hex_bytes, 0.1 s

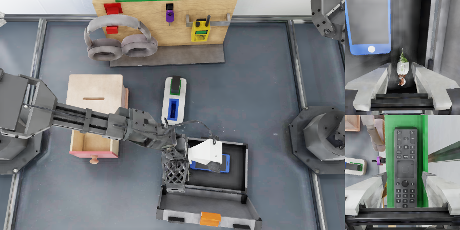R 28 500 529, -49 87 -2, -4 0 100, 55. L 28 766 67, 19 94 -28, -8 -27 -96, 32. Camera 792, 1 96 30, 100 -1 0

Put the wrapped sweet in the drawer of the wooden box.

8008008008008008001968008008008008008007FE
